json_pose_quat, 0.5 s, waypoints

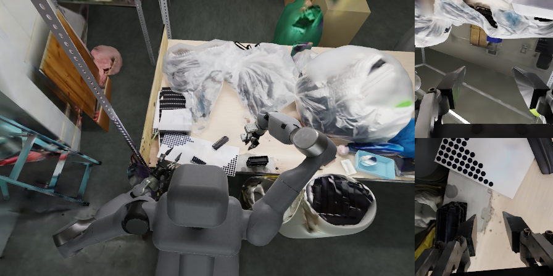R 483 -238 132, -7 13 -99, 91 41 -1, 36. L 397 174 168, 87 -50 0, 49 86 -12, 62. Camera -109 -20 1342, 46 2 -89, 9 -100 2
{"right": {"position": [0.483, -0.238, 0.132], "rotation": [0.068, -0.543, -0.836, -0.036], "gripper": 0.036}, "left": {"position": [0.397, 0.174, 0.168], "rotation": [0.672, 0.140, 0.692, -0.222], "gripper": 0.062}}

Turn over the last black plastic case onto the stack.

{"right": {"position": [0.572, -0.094, 0.077], "rotation": [0.018, -0.380, -0.924, 0.040], "gripper": 0.035}, "left": {"gripper": 0.063}}
